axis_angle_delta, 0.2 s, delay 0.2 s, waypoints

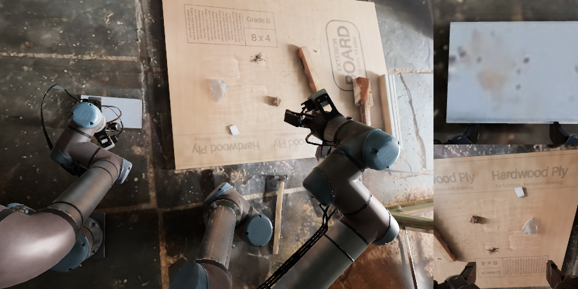R 374 -368 448, 50 -2 -87, 1 100 -1, 88. L 407 244 6, 7 0 -100, -4 -100 0, 88. Camera 181 101 1122, 14 -29 -95, -5 -96 28

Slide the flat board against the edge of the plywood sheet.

left position: 2.4 -0.1 0.0; rotation: 0.42 -0.68 0.61 0.5
